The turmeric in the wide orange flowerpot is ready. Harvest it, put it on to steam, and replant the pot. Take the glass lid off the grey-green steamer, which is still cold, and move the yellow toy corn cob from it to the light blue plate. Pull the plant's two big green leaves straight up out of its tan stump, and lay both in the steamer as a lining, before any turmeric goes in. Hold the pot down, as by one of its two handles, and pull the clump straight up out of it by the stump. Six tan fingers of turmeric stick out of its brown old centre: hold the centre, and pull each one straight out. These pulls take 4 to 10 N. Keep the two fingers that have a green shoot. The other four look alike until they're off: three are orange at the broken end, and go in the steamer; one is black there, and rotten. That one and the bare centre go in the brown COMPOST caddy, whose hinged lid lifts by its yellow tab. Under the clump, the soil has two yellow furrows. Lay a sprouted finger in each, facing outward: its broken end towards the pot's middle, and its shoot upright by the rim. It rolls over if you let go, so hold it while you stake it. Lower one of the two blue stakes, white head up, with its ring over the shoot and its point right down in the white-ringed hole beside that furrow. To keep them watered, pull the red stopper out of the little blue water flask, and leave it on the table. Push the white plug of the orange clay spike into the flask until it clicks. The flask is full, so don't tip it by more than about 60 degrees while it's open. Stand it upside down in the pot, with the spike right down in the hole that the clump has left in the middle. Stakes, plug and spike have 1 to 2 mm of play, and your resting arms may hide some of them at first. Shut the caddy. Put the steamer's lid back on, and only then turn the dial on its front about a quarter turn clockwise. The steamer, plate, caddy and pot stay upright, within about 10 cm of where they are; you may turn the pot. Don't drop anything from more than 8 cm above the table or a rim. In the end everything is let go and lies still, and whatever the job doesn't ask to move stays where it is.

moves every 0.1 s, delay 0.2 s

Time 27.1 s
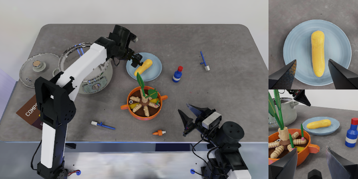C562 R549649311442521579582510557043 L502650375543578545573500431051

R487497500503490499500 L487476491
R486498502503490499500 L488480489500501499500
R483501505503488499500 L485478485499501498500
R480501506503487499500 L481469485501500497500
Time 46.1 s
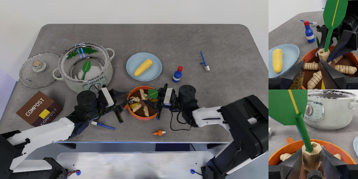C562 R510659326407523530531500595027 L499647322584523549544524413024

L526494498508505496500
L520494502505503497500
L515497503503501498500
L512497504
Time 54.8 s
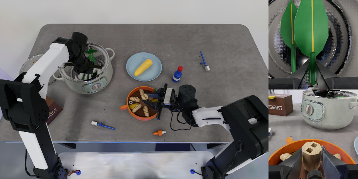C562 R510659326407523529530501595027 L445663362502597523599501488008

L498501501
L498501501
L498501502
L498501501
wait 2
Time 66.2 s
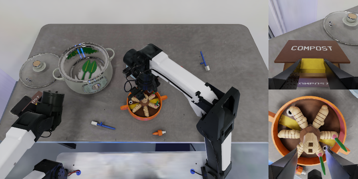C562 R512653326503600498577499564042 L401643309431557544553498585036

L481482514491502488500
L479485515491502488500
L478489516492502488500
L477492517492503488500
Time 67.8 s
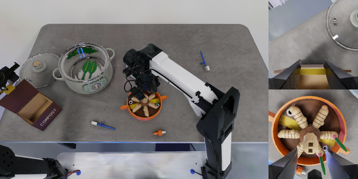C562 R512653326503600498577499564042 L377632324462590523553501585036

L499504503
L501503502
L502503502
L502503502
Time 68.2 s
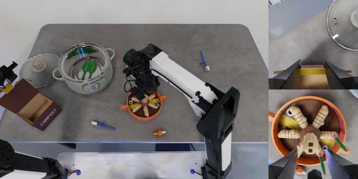C562 R512653326503600498577499564042 L376633325464591522553501585036

L501503501
L502503501
L501502501
L501502501
L502502501
L502502500
L502501500
L502501501
L502501500
L502501500
L502501501
L502501501
hold
L502501501500500499518
L501501501500500499518
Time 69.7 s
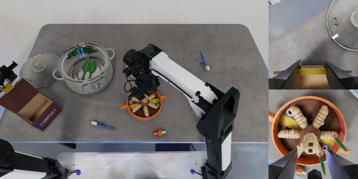C562 R512653326503600498577499564042 L375633325465591522553501585036

L496497500500499502511
L493494499501499504500
L493495499500499504500
L494496499500499503500
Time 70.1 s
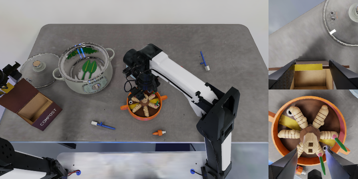C562 R512653326503600498577499564042 L378635326469593522555499584053

L496497499
L501496498
L506493496
L514489492500501500500
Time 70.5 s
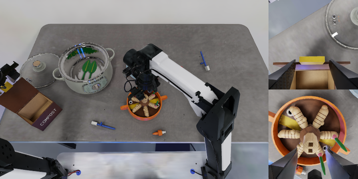C562 R512653326503600498577499564042 L376634325466592521554500584053

L519487489501502500500
L525491489502507500500
L528496490502510499500
L531504494503515499500
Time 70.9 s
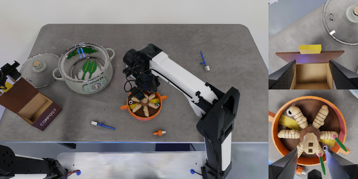C562 R512653326503600498577499564042 L381629323466591524556499583053

L532509498504519498500
L532511501505521498500
L532511502506522499500
L532511502506522499500
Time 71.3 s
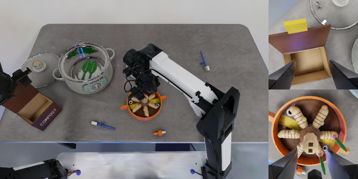C562 R512653326503600498577499564042 L392631320472590533571496570053

L532510502506522499500
L532510502506522498500
L532510502506522498500
L533511502506522498500
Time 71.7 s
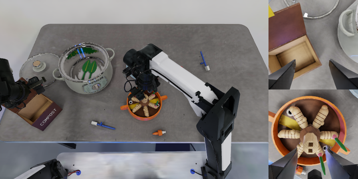C562 R512653326503600498577499564042 L404636320484588544587491549053

L534511502507522498500
L533510501507522498500
L533509501507522499500
L534509501506522499500
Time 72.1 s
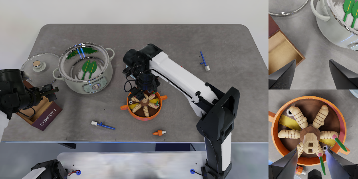C562 R512653326503600498577499564042 L415641320498585552596487524053

L534510501506522498500
L534510500506522498500
L534509500507523498500
L534509500507523498500
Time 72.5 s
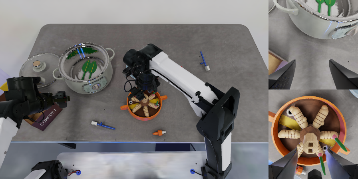C562 R512653326503600498577499564042 L426645319512582556599486500053

L534509499507523498500
L534509499507522498500
L534508499507522497500
L534508499506522497500
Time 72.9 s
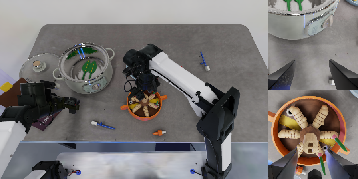C562 R512653326503600498577499564042 L437650319528578555595486472053

L535509498506523497500
L535509498507523498500
L534509498507523497500
L534508498507522497500
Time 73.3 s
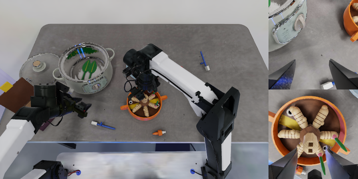C562 R512653326503600498577499564042 L451655318545574549582487444053

L534508497506522497500
L535508497506522497500
L534509496506523497500
L522504497505515497500
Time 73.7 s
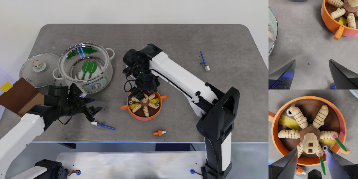C562 R512653326503600498577499564042 L462660318558571540564490424053

L520502497505513497500
L522503497504514497500
L522505495503515497500
L515501497503510498500
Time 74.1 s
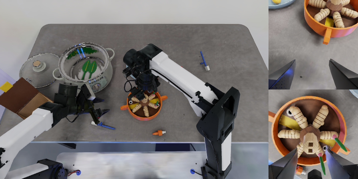C562 R512653326503600498577499564042 L470663318566568532548494413053

L513500497502508498500
L513500498502508498500
L513501497501508497500
L512500497501508497500
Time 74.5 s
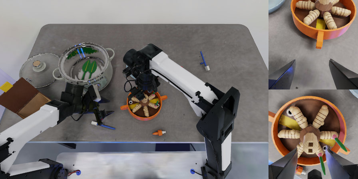C562 R512653326503600498577499564042 L475665317569567526538497408053

L511500497501507497500
L511500497502507497500
L511500496501507498500
L509499497501506498500
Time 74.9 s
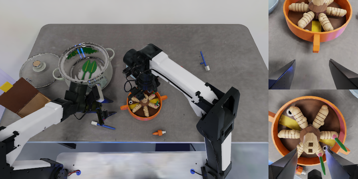C562 R512653326503600498577499564042 L478666317571567522532498405053

L506498497500504498500
L504498496499503498500
L504497496499502498500
L503498496499502498500
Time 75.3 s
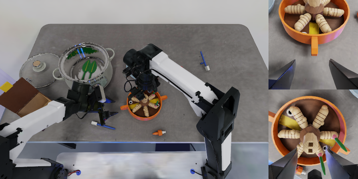C562 R512653326503600498577499564042 L480667317572566520527500404053

L503499496499502498500
L502499497
L501500498
hold
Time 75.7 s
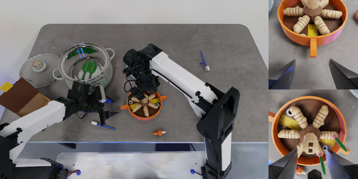C562 R512653326503600498577499564042 L481666317573565519526499403053

hold
hold
R500504500 L502502500500500500495
R500507500 L504504501500500500495
R500513499500501500500 L509507503500499500495
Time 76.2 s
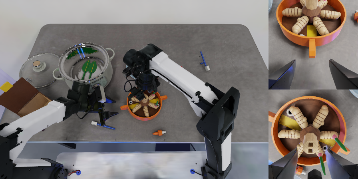C562 R512654326503600498577499564042 L481666316574565518525499403053

R499515500 L511508505501499500495
R499511501 L508507505501498500495
R498508501501501502500 L507506506501498501495
R498508501 L506505505501498501495
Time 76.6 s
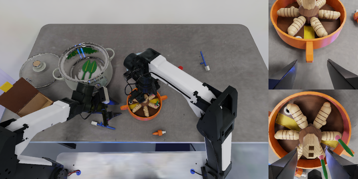C562 R513659325504600496577499564042 L484669316574565517524498403046

R499508501 L506505505501498501495
R499507500500502502500 L505504506502498500495
R499507500 L505504505501498501495
R499507501 L505504505501498501495
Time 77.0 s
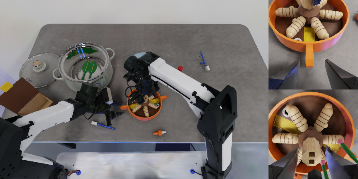C562 R513662325504600497577499564042 L487671317574565518525498403040

R499506501 L504504505501498501495
R500503501 L502502506
L501500505
L500499504
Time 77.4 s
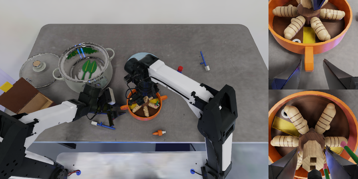C562 R512664324503600497578500563042 L489673317573565518525498403034

L500499504
L500499504
L499499504
L500499503
hold
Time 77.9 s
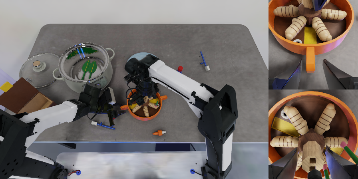C562 R512665325503600497578500563042 L489673318573565519526499403033

hold
hold
hold
R500500500500500500460 L500500500500501500467
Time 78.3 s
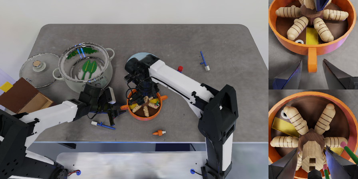C562 R512665325502600497578500562042 L489673318573566520527499404033

R500500500500500500460 L500500500500501500467
R500500500500500500473 L499500499500500500481
R500500500500500500475 L499501499499500500489
R499500500500500500475 L499501499499500500489
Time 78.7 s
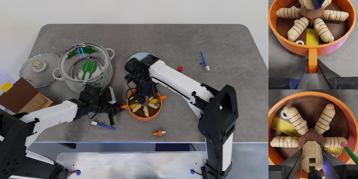C562 R512665325502600497578500562026 L489673319573565520526500403012

R499500500500500500475 L499501499499500500489
R500498500
R500496500
R500491500
R500487501
R499484501
R498482501 L499503500
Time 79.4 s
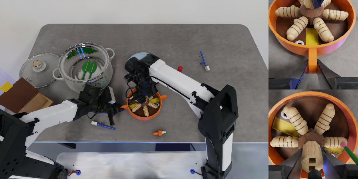C562 R512664325502600496578500562026 L489672319574565519526499403012

R499484500 L499502500
R501491499
R501493499
R500491500
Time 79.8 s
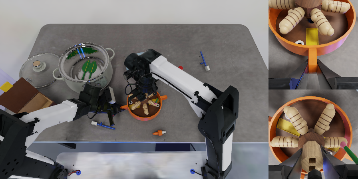C562 R512659325501600497579501562026 L489673318574565519525499403012

R500490500
R501493499
R501495499
R500494499
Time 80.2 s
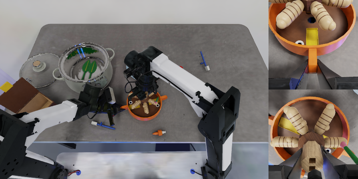C562 R512656325501600497579501562026 L489673318573565519525499403012

R500495500
R500498499
hold
hold
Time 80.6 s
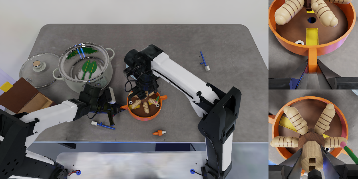C562 R512654325501600497579501562026 L489673318573565519526499403012

L500501500500500500525
L500501500500500500525
L501499501501501499519
L503495501502502498500
L504495501502502498500
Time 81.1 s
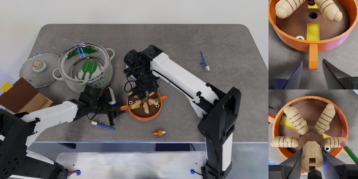C562 R512654325501600497578501562026 L488674318572567519528498404033

L503495501502502498500
L503496501
R498499502500499502490 L498495499
R497498504500499504490 L494493499
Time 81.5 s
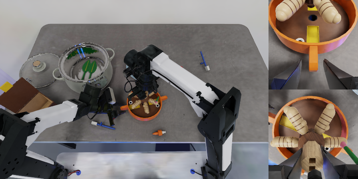C562 R512654325501600497578501562026 L489674318573566519526499404035

R493496509500497508490 L488488497501498502500
R489494512500496511490 L485485496502497505500
R484492517501494516490 L485482497505494509500
R481492518500493518490 L484481499507492512500
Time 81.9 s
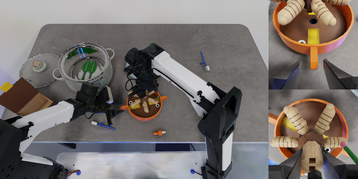C562 R511653326497600497577505563026 L486669318573565521527502404035

R480491519500493520490 L487478501509490514500
R479490519500492520490 L488479502509488515500
R479489519501492520490 L489479502510487516500
R479489519501492521490 L489479503510487516500
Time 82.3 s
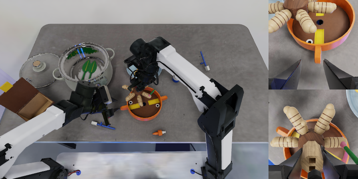C562 R506651332479598496572518567026 L483661318563570533532514407035

R478489518501492521490 L490476504511487516500
R478488519501492521490 L490475504511487516500
R478487519501492522490 L491474506511487516500
R478486518501492522490 L492473509511487515500
